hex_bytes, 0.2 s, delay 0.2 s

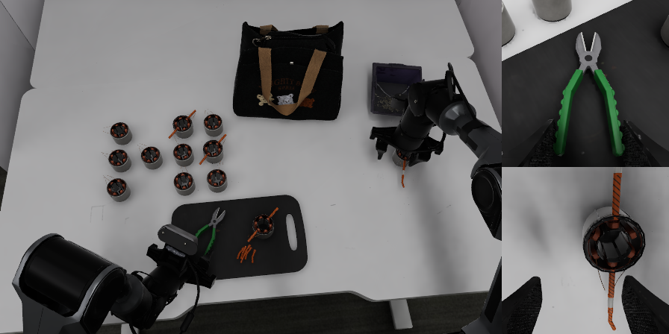R 310 842 435, 0 100 -3, 96 -1 -29, 62. L -124 874 235, 32 71 62, 89 0 -46, 48. Camera 897, -1 90 44, 100 1 0

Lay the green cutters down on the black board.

82B82F8107F78117DD6098008008008008008008A5
